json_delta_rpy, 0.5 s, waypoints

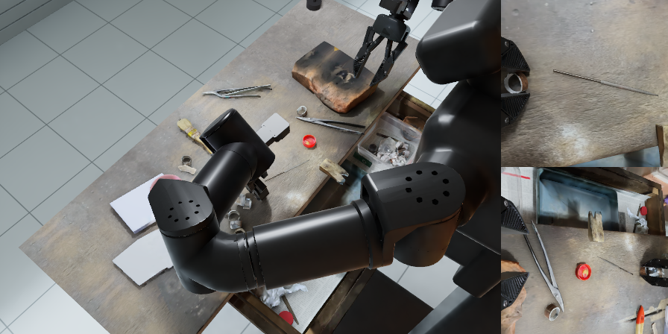R 319 -264 131, -3 65 -76, 100 4 -1, 41. L 359 125 17, -4 -24 -97, -99 13 0, 23. Camera -15 588 1026, 36 -42 -83, -76 -65 0

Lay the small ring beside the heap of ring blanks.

{"right": {"grip": 0.40}, "left": {"position": {"x": 1.4, "y": 0.6, "z": 0.2}, "rotation": {"roll": 0.0, "pitch": -0.2, "yaw": -0.2}, "grip": 0.33}}
